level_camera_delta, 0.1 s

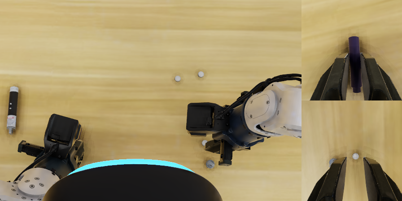R 94 810 196, -38 93 2, 8 1 100, 19. L -100 828 193, 16 78 60, 97 -1 -25, 13. Camera 842, 1 95 30, 100 -1 0

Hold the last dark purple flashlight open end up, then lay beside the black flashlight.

R500500500500500500499 L501492506500515500487
